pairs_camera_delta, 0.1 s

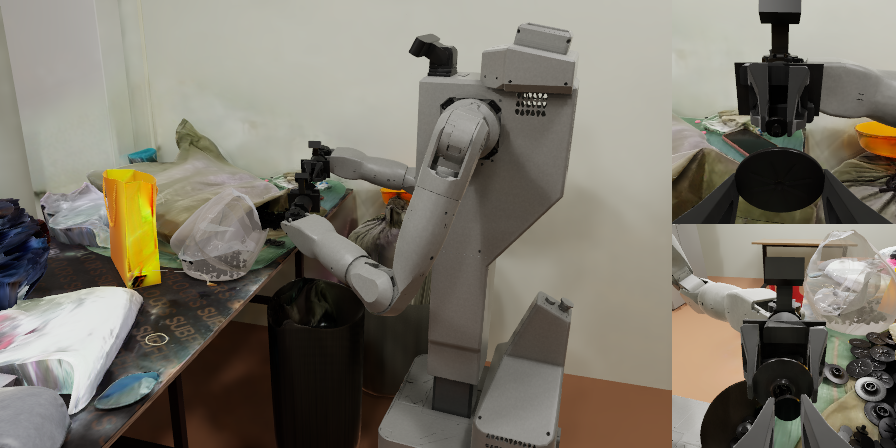R -85 -155 2091, -15 45 -88, -99 -5 14, 16. L -90 -112 2053, 16 -50 85, 99 5 -16, 49. Camera 741, 0 -94 -34

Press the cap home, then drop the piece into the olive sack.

R: position x=-1 y=+3 z=-5 rotation rx=+0.2 ry=+0.4 rz=+0.3 grip=-7 | L: position x=-1 y=-7 z=-4 rotation rx=+0.0 ry=-0.5 rz=+0.5 grip=-42
